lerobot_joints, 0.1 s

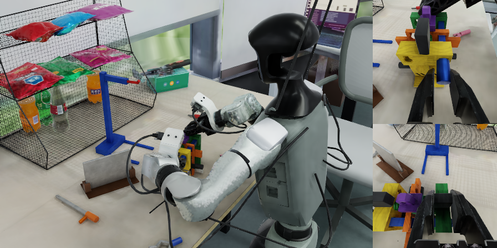R joints -33 -18 19 -39 85 64 -79, 297 -38 116, 85 17 -50, 20 -98 1, 22. L joints -32 73 -35 -15 -50 12 -44, 247 69 88, 16 -85 -50, -98 -20 2, 17. Camera -261 819 710, 48 -73 -49, -84 -55 0
{"right_j1.pos": -33.4, "right_j2.pos": -17.8, "right_j3.pos": 18.8, "right_j4.pos": -38.8, "right_j5.pos": 85.0, "right_j6.pos": 64.1, "right_j7.pos": -79.3, "right_grip.pos": 27, "left_j1.pos": -31.8, "left_j2.pos": 73.2, "left_j3.pos": -35.3, "left_j4.pos": -15.3, "left_j5.pos": -50.1, "left_j6.pos": 11.9, "left_j7.pos": -44.4, "left_grip.pos": 20}

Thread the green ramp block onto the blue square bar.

{"right_j1.pos": -33.0, "right_j2.pos": -17.6, "right_j3.pos": 19.1, "right_j4.pos": -39.0, "right_j5.pos": 84.1, "right_j6.pos": 63.7, "right_j7.pos": -79.2, "right_grip.pos": 42, "left_j1.pos": -31.8, "left_j2.pos": 73.2, "left_j3.pos": -35.3, "left_j4.pos": -15.3, "left_j5.pos": -50.1, "left_j6.pos": 11.9, "left_j7.pos": -44.4, "left_grip.pos": 0}
